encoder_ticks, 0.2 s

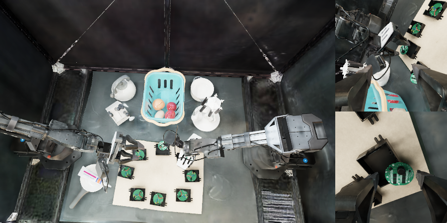R joints 3 11 27 -2 51 32, -17 -114 40, 1 2 -100, 89 -46 0, 55. L joints -8 -21 60 -8 -19 69, -38 84 198, -10 -94 -34, -47 34 -81, 57. Camera -149 -20 959, 34 1 -94, 4 -100 1
2086,2170,2354,2022,2632,2416,55,1958,1808,2735,1956,1836,2827,57

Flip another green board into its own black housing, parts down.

2086,2179,2364,2021,2629,2416,54,1958,1808,2735,1956,1836,2827,57
